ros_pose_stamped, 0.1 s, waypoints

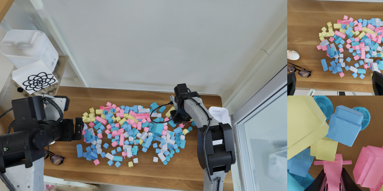R 410 -158 15, 0 0 -100, 30 -95 0, 18. L 272 276 331, 50 1 -87, 0 -100 -1, 98. Camera 66 5 924, 47 2 -88, 2 -100 -2
right_pose: {position: {x: 0.4098, y: -0.1584, z: 0.0153}, orientation: {x: 0.988, y: 0.152, z: 0.000, w: 0.002}}
right_gripper: {position: 0.0178}
left_pose: {position: {x: 0.2717, y: 0.2760, z: 0.3313}, orientation: {x: -0.966, y: 0.001, z: -0.257, w: 0.004}}
left_gripper: {position: 0.0982}

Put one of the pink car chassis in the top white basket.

right_pose: {position: {x: 0.4098, y: -0.1584, z: 0.0303}, orientation: {x: 0.988, y: 0.153, z: 0.003, w: -0.002}}
right_gripper: {position: 0.0053}
left_pose: {position: {x: 0.2717, y: 0.2761, z: 0.3314}, orientation: {x: -0.966, y: 0.001, z: -0.258, w: 0.004}}
